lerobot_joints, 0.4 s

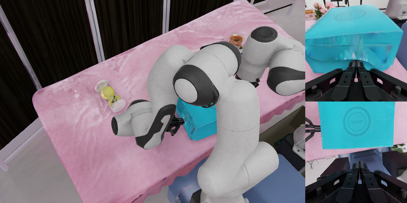R joints 38 -31 14 -152 8 121 8, 230 39 273, -1 0 -100, -15 -99 0, 2. L joints -7 24 28 -142 -62 102 126, 345 204 66, -12 -87 -49, -99 14 -1, 1. Camera -154 637 1213, 48 -28 -84, -51 -86 0
{"right_j1.pos": 37.6, "right_j2.pos": -31.0, "right_j3.pos": 13.7, "right_j4.pos": -152.1, "right_j5.pos": 8.3, "right_j6.pos": 121.4, "right_j7.pos": 8.1, "right_grip.pos": 2, "left_j1.pos": -7.2, "left_j2.pos": 24.2, "left_j3.pos": 28.1, "left_j4.pos": -142.2, "left_j5.pos": -61.7, "left_j6.pos": 102.0, "left_j7.pos": 125.7, "left_grip.pos": 2}

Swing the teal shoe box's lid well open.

{"right_j1.pos": 37.6, "right_j2.pos": -31.0, "right_j3.pos": 13.6, "right_j4.pos": -152.4, "right_j5.pos": 8.3, "right_j6.pos": 121.7, "right_j7.pos": 7.9, "right_grip.pos": 0, "left_j1.pos": -9.1, "left_j2.pos": 9.2, "left_j3.pos": 31.2, "left_j4.pos": -148.1, "left_j5.pos": -54.0, "left_j6.pos": 103.0, "left_j7.pos": 116.2, "left_grip.pos": 0}
